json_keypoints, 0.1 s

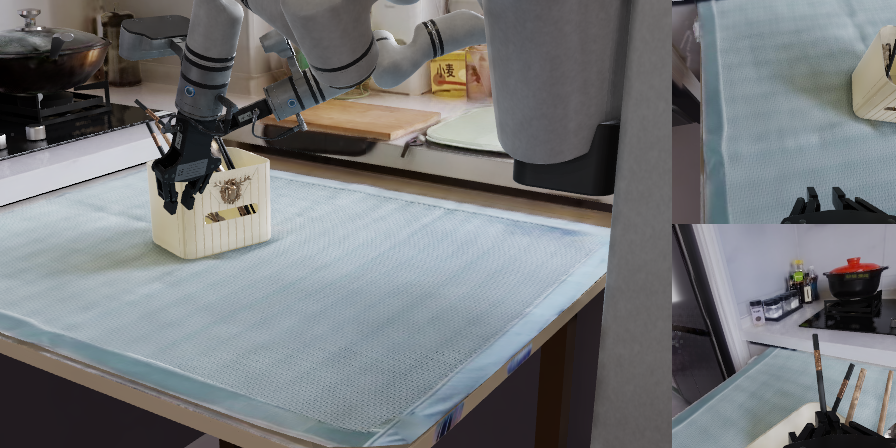R 553 102 164, 72 58 -37, 58 -80 -12, 5. L 370 327 153, 37 -8 -92, -20 -98 1, 20. Camera -435 1183 511, 52 -79 -32, -84 -55 -1
{"right": {"points": [466.5, 32.4, 208.0, 546.0, 112.3, 165.1, 560.6, 92.2, 162.0]}, "left": {"points": [325.1, 336.8, 264.2, 365.8, 307.4, 153.4, 373.9, 346.2, 153.2]}}

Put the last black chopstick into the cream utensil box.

{"right": {"points": [461.4, 33.9, 197.3, 541.7, 113.1, 155.2, 553.5, 97.2, 152.4]}, "left": {"points": [325.2, 336.6, 264.2, 365.7, 307.2, 153.3, 373.9, 346.3, 153.1]}}
